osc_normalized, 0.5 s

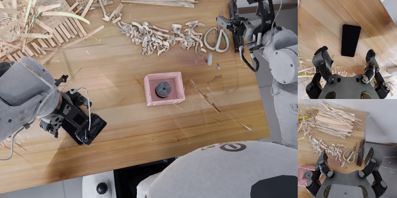R 460 -241 186, 80 12 -59, 15 -99 1, 120. L 251 250 97, -17 -22 -96, -67 74 -5, 105. Camera 170 173 844, 13 -18 -97, -17 -97 16

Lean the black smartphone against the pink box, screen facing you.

[0.000, 0.000, 0.000, 0.000, 0.000, 0.000, -1.00, -0.065, -0.029, -0.063, 0.052, 0.019, -0.141, -0.73]
